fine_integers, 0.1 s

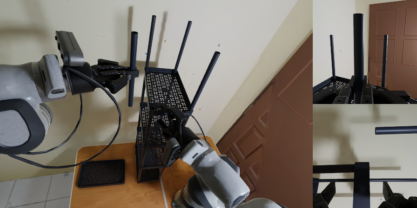R 193 -211 765, 95 30 0, 0 0 100, 84. L 216 -98 936, 18 -98 -2, -98 -18 0, 16. Camera -152 2 1174, 65 -35 -67, -32 -93 17
19324,-21054,76529,10497,14291,14300,8405,21644,-9774,93631,13546,-11326,13350,1611

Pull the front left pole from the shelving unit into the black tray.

18443,-21212,76822,10471,14300,14315,8820,23310,-5393,88876,13821,-11868,13002,4
